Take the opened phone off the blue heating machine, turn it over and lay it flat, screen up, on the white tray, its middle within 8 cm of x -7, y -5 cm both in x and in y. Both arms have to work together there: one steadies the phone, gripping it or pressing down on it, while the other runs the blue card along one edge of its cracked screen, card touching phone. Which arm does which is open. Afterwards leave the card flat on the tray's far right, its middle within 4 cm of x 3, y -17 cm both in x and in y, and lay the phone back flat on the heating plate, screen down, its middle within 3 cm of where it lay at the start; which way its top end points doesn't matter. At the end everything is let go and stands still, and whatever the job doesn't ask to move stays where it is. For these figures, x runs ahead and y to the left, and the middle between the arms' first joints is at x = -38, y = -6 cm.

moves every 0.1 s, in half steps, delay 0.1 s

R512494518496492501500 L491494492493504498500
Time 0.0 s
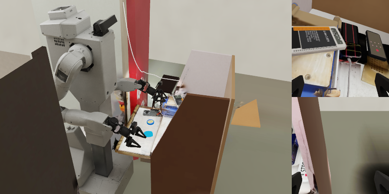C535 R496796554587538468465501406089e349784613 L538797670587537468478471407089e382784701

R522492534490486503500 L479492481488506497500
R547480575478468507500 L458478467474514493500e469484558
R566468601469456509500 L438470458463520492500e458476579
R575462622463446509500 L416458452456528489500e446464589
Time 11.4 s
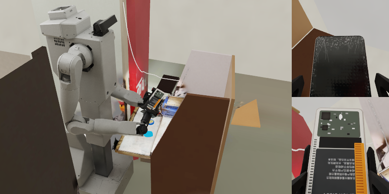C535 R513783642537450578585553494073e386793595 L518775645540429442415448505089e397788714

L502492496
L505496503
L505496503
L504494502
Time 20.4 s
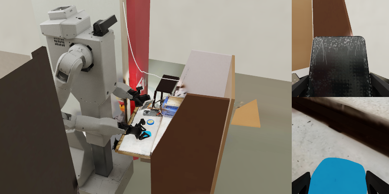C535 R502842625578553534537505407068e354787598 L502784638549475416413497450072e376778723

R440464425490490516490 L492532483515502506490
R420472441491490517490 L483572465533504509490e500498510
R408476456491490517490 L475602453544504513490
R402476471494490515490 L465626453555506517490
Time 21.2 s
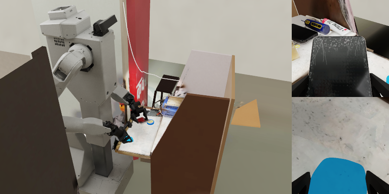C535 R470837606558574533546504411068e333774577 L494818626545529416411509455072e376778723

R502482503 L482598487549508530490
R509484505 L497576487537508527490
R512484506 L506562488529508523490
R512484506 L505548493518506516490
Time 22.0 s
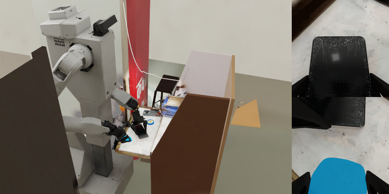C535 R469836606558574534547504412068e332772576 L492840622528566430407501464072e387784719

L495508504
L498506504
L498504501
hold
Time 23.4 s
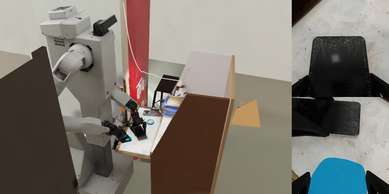C535 R469835606559573534547504412068e332772576 L490844623527567431407501464072e387784719

hold
hold
L500500500500500500518
L500498500500500500518
L500490500500500500515
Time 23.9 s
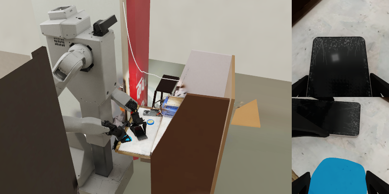C535 R469835606559573534547504412068e332772576 L490844623527567431407501464080e387784719

L500482500
R502500509500498500490 L503474510499496498500
R503502520500496500490 L504472525500494497500
R507506541498490501490 L508484552502488496500
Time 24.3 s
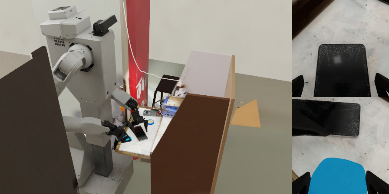C535 R469835607559573535547504412068e332773576 L491840623529566430407502463088e386783720

R508508558498484501490 L514498576504480492500
R512510572500478500490 L515510583504480492500
R514512576497478500490 L506514575502482493500
R512512570497480500490 L502516547499488496500
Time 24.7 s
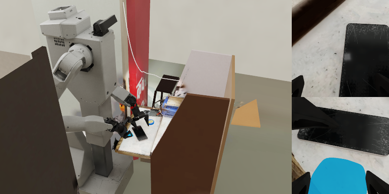C535 R470836620554573542558505418068e337775575 L495839638541566437413508452088e380780723

R512510560497482500490 L500520526499494498500
R510510538497488500490 L499516508
R509508521497492500490 L500514503
R503506507 L497512502
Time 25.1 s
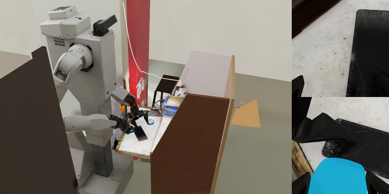C535 R472837632549573548566505425068e343779575 L495841643544564438415509449088e377778724

R500506500 L497512502
R500506497 L497510502
R499506498 L498510504
R499504498 L498510504
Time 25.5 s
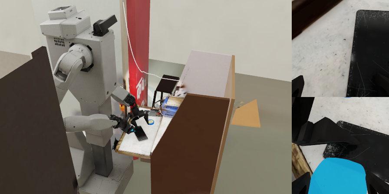C535 R472838633548573548567504426068e344779575 L495841642544564437415509449088e377778724

L498510504
L497510502
L497510502
L498508504
L498508504
L498508504
L498506504
R502504499 L497506502
R502508499 L497506502
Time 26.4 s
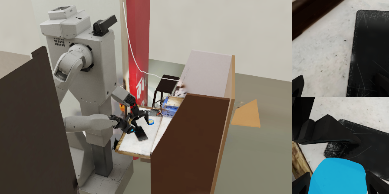C535 R472838632548573548567504426068e344779575 L496841642545564437415509449088e378778724

R504514499 L498506504
R506516501 L500506503
R506514495 L498506504
R502514490501504502490 L498506504
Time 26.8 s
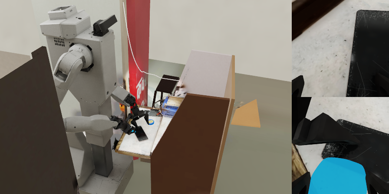C535 R473839633549573549568504426068e345780575 L496841642545564437415509449088e378779724

R504512473500508503490 L497506502
R509510460498512501490 L497506502
R513508449498514501490 L497506502
R509508454500512503490 L498506504
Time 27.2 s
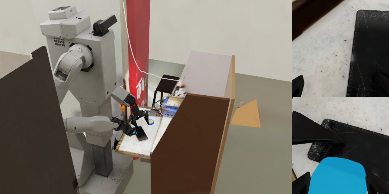C535 R477840627552572546564503423068e345780576 L496841642545564437415509449088e378779724

R509508457500512503490 L498506504
R511508453500514503490 L498506501
R511508453500514503490 L497506502
R511508456500514503490 L498506504
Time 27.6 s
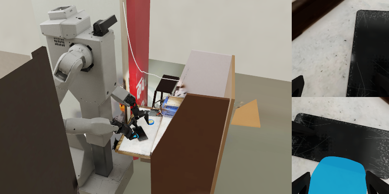C535 R480840618555573542557504418067e345780576 L496841642545564437415509449088e378779724

R511506456500514500490 L498506504
R511506456500514500490 L498506504
R509506457501512502490 L497506502
R510506458501512502490 L497506502
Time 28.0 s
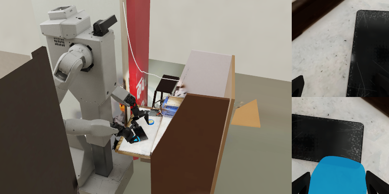C535 R483840609558573537550503414067e345780577 L496841642545564437415509449088e378779724

R508504465501510502490 L498506504
R505504478500508503490 L498506504
R501504492 L497492502
R499504496 L497476502
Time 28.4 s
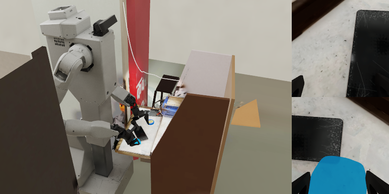C535 R484841603560573534545504411067e345781578 L496841642545564437415509449088e378778724

R498504497 L498478504
R496504498 L500482497
R499504498 L502488496
L503488495
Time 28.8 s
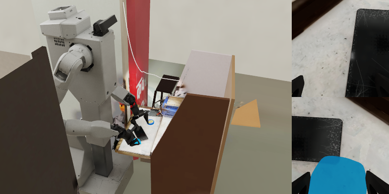C535 R484841603560573533545504411067e346781578 L495840643544566439415509448088e377778724

L503488495
L503488495
L502490496
L503492498
L500496500
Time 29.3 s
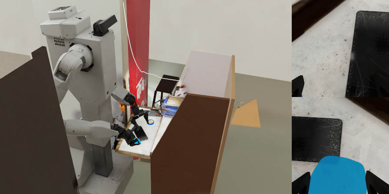C535 R484841603560573533545505411067e346781578 L495839643544565439415509448088e377778724

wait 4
R503494495500502497490
R508486491501504494490
R533482471506510485490 L499500486500502500500
R554478459511516476490 L496500473500506503500
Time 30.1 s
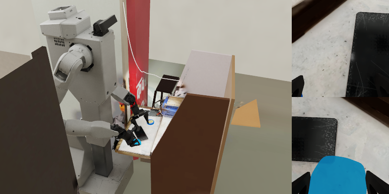C535 R485841601562572532542504409067e346781579 L495839643544565438415509448088e377778724

R564494452513518472490 L490502446499512506500
R560508460513516472490 L491502428498516507500
R542514476509510480490 L496500421498516507500
R528508490506506488490 L498500424499516508500
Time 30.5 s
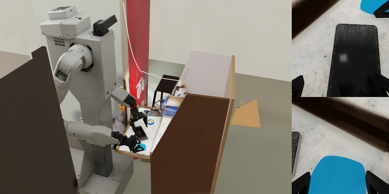C535 R494843591575560528532504405067e348783584 L492839631536565433410504456088e381781722

R514502499503502495490 L500504446499512506500
R507502502 L502506465500508503500
L504514486
R500496503 L500520497
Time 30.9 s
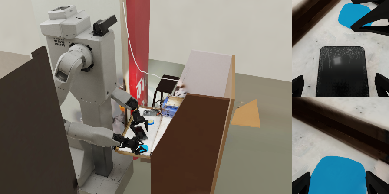C535 R498844590578556528531504405067e351785585 L493839621529566430407501463088e388784719

R500496503 L497522500
R500498503 L499522498
R500498503 L499520498
L500514500
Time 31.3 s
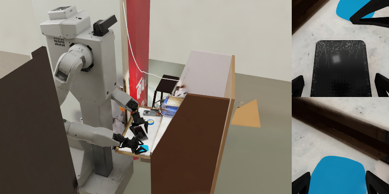C535 R498844590578556528531504405067e351785585 L492843622527567431407501464088e388785719

L500506500
L500504500
L499504498
L499504498
L500504500
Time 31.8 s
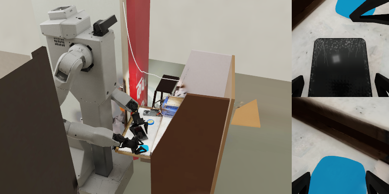C535 R498844590578556528531504405067e351785585 L491844622528567431407501464088e388785719

L500504500
hold
L500504500
hold
hold
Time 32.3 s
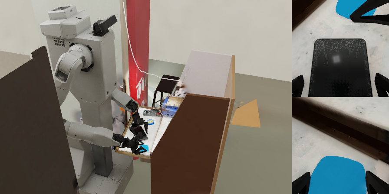C535 R498844590578556528530504405067e351785585 L492844622528566431407501464088e388785718

R500496500500500500524 L500500500500500500467
R500494500500500500524 L500498500500500500467
R499488496499500498518 L494498499501500502480
R500482487 L497496500500500500484
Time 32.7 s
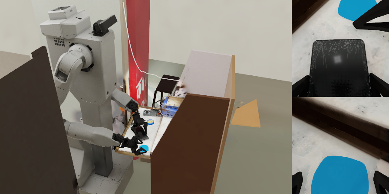C535 R497844590578556528531505405088e350784585 L492844622529566431407501463072e388785718

R492468461 L500482500498500501484
R486456437 L502466499497500500484
R481452428502496496500 L506442498486498496490
R481456441506494495500 L515420496473496491490
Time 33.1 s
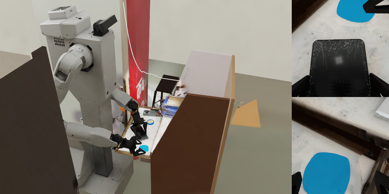C535 R495838582578556528530506405089e348783582 L492842621528566430407500463072e388784718

R490456488516488488500 L518414501457494488490
R501454527526482482500 L520416502449492487490
R507450563534478478500 L514418512444492488490
R508450571535478477500 L512416518444494488490
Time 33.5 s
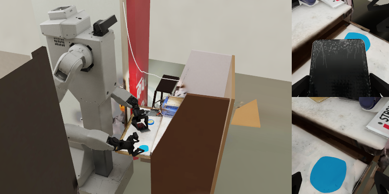C535 R492830582579544543541516410089e346781577 L495827622535541416409495460072e383782719

R506444575537478476500 L513416533444492488490e483490514
R505438570538478474500 L514416543444492488490e488490517
R512438567538478477500 L512414550446494487490
R517440569539476482500 L514414556447494488490
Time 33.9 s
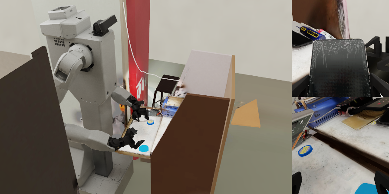C535 R491820597574517565558532425089e348782579 L497811628541503409410484460072e378780719

R530440576540474486500 L521416545445494495490
R540442578540472489500 L524418530446498500490
R544442577538472490500 L532420515444502504490e535518495
R545440572538472490500 L540416512444504504490e543522493
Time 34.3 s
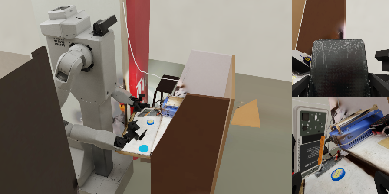C535 R494810614560490579574546450089e357786582 L500797637543469415411469466072e380781718

R542438562539470492500 L545422518445506505490
R542440556538470493500 L545428528445506505490
R542442546535474493500 L545438531449506507490
R538446541535474493500 L541444529451504506490e536516481
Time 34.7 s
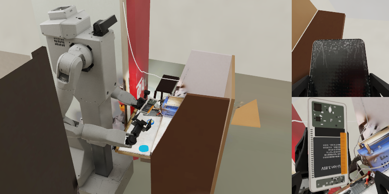C535 R500800627542465584583552481089e372791586 L508784641543442431412454484072e387785715

R530458537526480494500 L530458522464504503490e531512493
R526468533517488496500 L520470515477502500490
R517474527510494497500 L509482508490502498490
R512484524 L504486505
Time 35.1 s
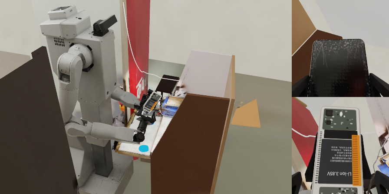C535 R505792634530450581586551500089e383793591 L514778645544430444414449497072e392787712

R507492518 L500490503e510500522
R506494511 L500488503e510500525
R504496505 L500488503
R504496502 L504488505
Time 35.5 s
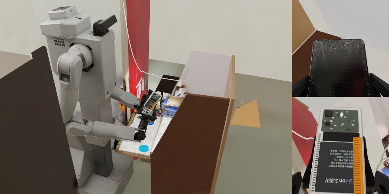C535 R506791637529448580586551502089e384793592 L514778644544429445414449498072e392787714

R504496502 L501490502
R503496500 L500494500
R503496500
R503498500
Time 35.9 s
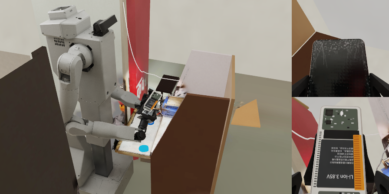C535 R506791637529448580586551502089e384793593 L514777645543428445414450497072e393787714

R503498500
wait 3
R502498503
R505496506
R506492513
R508488519499500498500
R508486519
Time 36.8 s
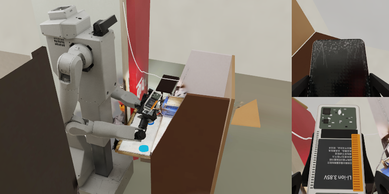C535 R507790639530449581586552501089e385793593 L514777645543428445414450497072e393787715

R508486517
R506488511
R505490509
R504494505
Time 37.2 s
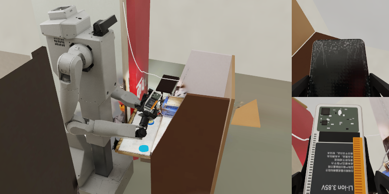C535 R508789642530449581586551501089e385793595 L514777645543428445414450498072e393787715

hold
hold
hold
hold
R500498500500500500467
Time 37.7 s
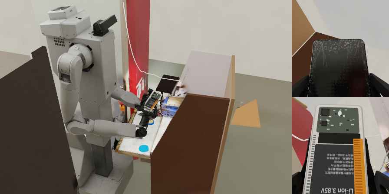C535 R508788642529449581586551501089e386793595 L514777645543428445414450497072e393787715

R500498500500500500467
R499500498500500500479
R502500499500500500484
R500500500500500500484
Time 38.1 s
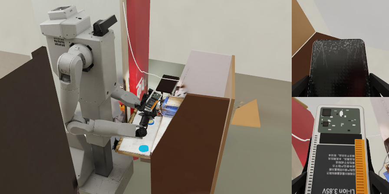C535 R508788642529449581586551502073e386793595 L514777645544428445414449497072e393787715

R500500500500500500484
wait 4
L499498498500500500518
L499498498500500500518
L499500498500500500515
L503504500
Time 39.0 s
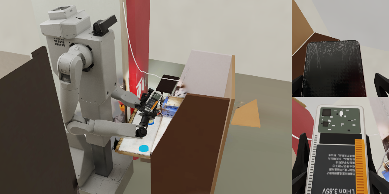C535 R508789643530450581586551500073e386793595 L514776645543428446413450498087e393787715

L503504500
L503504500
hold
L492512512
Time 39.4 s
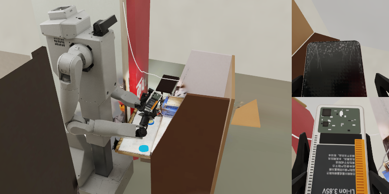C535 R508789643529449581586551501073e386793595 L514776645543428446413450498088e392787715

L482520522
L460516542
L443512563502498503500
R512500503492500499490 L444498558
R519498508485496497490 L457490542
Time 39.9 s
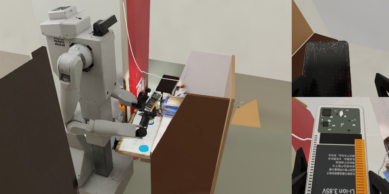C535 R508788643529449581586551501073e387793594 L507778653544428446414449497088e387784719

R540494514471492493490 L478490520
R558492515462490487490 L495490507
R574494510452488485490
R575494504455488485490
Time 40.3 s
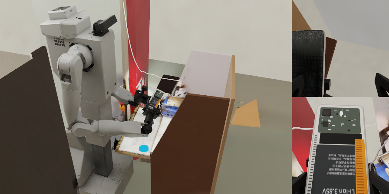C535 R515789647522466592588547496073e396793589 L502777657544429445414449497088e381781723

R554496498468492489490
R552500494468492489490
R533506497477494493490
R540514499468492492490
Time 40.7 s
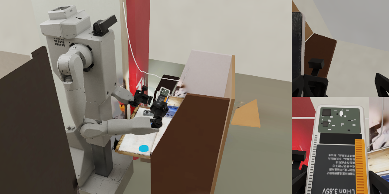C535 R526788647514487598592538492073e411790580 L502777657544429445414449497088e381781723

R538502493478494492490
R549504497470490488490
R536500497480492491490
R542510502470490488490
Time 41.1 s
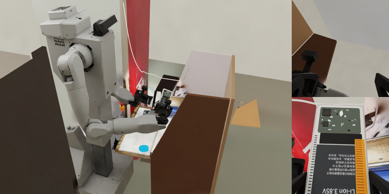C535 R533790647507505600594532491073e421786575 L502777657544429445414449497088e382781723

R531504501478492489490
R539518504469488487490
R531504501480490488490
R545510502470486485490
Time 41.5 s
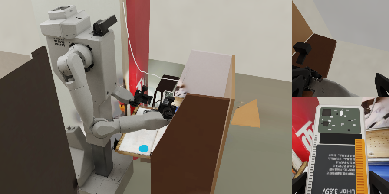C535 R538794648501522598597525494073e431781572 L502777657544429445414449497088e382781723

R534502504480490488490
R547512501470486485490
R538498500480490488490
R555514495466486483490
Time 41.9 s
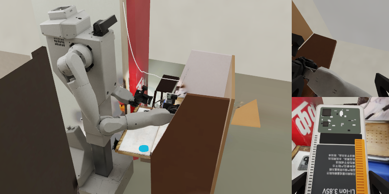C535 R544797649495538592599516499073e442775571 L502777657544429445414449497088e382781723

R572508491461480477490
R590514484450476473490
R588498504460480478490e601424527
R579494522464484480490e589432541
